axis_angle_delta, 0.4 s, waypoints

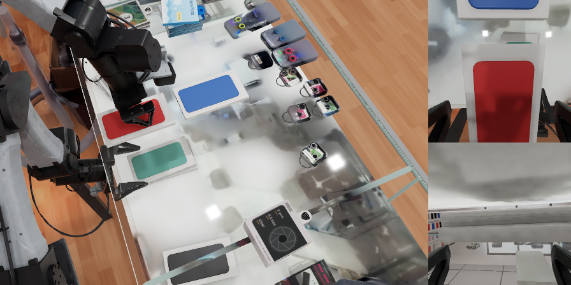R 226 -12 43, 91 -18 -38, 21 98 5, 98. L 287 45 207, 20 -7 -98, -9 -100 5, 97. Camera 227 -425 874, 21 41 -89, 89 -46 0

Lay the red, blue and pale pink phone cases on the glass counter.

right position: -0.4 0.1 -1.0; rotation: 0.89 0.37 -0.25 6.3; gripper: 9.8
left position: 0.7 -0.6 -2.4; rotation: 0.52 0.78 -0.36 1.4; gripper: 9.8
